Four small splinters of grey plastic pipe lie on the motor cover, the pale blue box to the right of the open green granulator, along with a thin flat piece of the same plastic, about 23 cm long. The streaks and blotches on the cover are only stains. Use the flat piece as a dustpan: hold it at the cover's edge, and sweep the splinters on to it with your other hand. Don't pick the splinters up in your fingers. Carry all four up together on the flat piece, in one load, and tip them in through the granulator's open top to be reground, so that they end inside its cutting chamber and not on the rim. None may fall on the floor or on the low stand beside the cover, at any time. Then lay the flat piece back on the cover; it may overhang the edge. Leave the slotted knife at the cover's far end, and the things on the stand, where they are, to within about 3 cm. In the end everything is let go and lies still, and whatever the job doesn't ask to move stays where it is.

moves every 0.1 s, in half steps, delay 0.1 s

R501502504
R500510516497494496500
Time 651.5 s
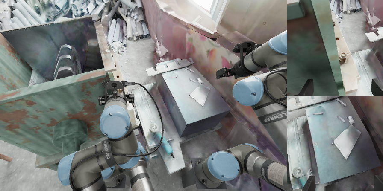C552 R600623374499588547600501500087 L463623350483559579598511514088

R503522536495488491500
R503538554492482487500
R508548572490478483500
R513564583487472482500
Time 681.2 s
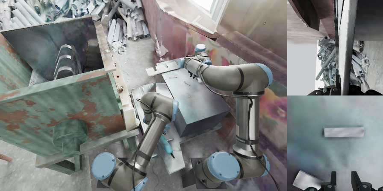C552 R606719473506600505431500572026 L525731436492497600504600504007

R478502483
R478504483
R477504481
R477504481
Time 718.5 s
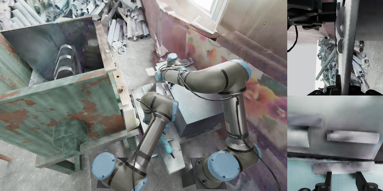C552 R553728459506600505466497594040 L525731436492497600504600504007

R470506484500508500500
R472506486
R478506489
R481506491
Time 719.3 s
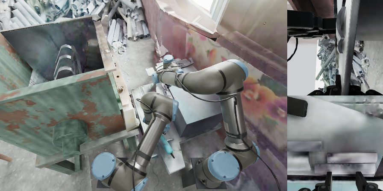C552 R546728456506600505471497596040 L525731436492497600504600503007

R504474499
R500468500
R498468500
R496470499
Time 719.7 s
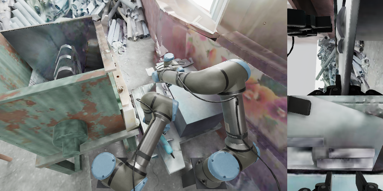C552 R547724456507600505471497596040 L525731436492497600504600504007

R496482499
R496490501
hold
hold
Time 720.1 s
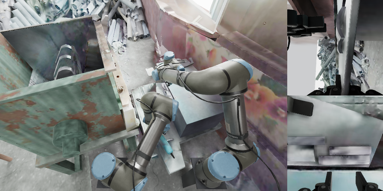C552 R547721455507600505471497596040 L525731436492497600504600504007

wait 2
R515498494
R562490478
R629480452
R689468422
R727466387
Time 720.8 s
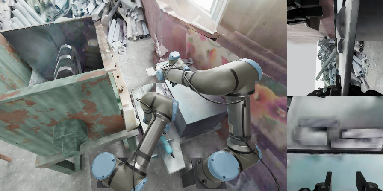C552 R561719450506600505471497596040 L525731436492497600504600504007

R741468353
R738476321
R716484304
R683492300
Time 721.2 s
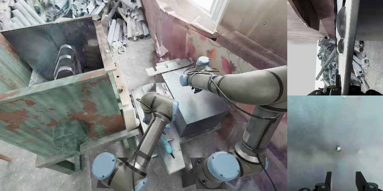C552 R602714423506600505471497596040 L525731436492497600504600504007

R643500315
R601506349
R561506401
R526504454
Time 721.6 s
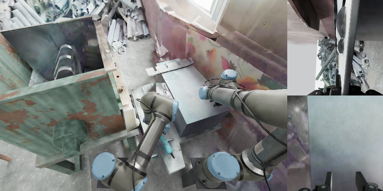C552 R627714392506600505471497596040 L525731436492497600504600504007

R506502487
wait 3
L498498500
L496494499
L490488497498500500493
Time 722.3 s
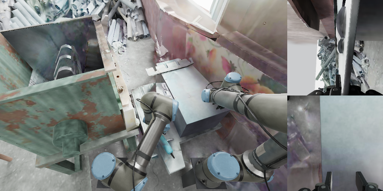C552 R629714389506600505471497596040 L524731436492497600504600503007

L486480498
L483478496496500499493
L483478496
L486482498
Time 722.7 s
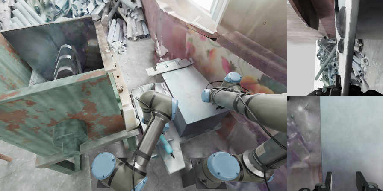C552 R629714389506600505471497596040 L522728435493499600504600502007

L490486499
L496492501
L498494500
hold
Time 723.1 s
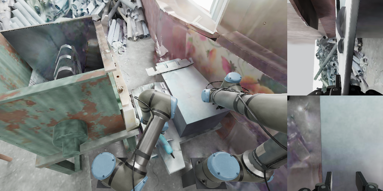C552 R629714389506600505471497596040 L521726434493499600504600501007

hold
L503490504
L509472507
L522442513
L532408516498502500493
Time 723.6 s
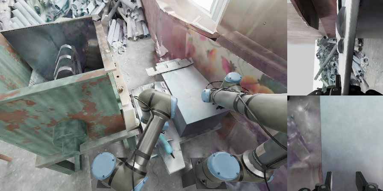C552 R629714389506600505471497596040 L521725435493499600504600501007

L543376516
L546350512500504498493
L551326503
L550304493500504500494
